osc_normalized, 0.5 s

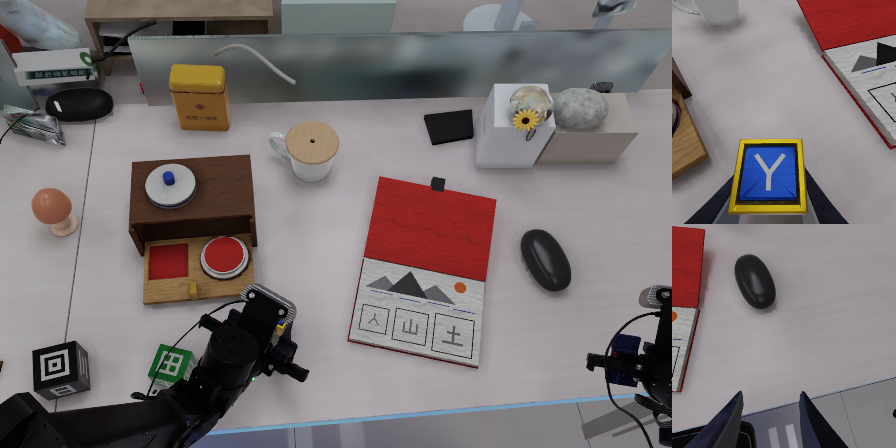R 233 -430 170, 63 -14 -77, -21 -98 0, 39. L 339 27 34, 73 -46 -51, -54 -84 -1, 38. Camera 30 15 865, 49 -9 -86, -7 -100 7

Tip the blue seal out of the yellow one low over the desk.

[0.000, 0.000, 0.000, 0.000, 0.000, 0.000, 0.08, -0.003, 0.001, -0.064, 0.002, 0.004, -0.001, 1.00]
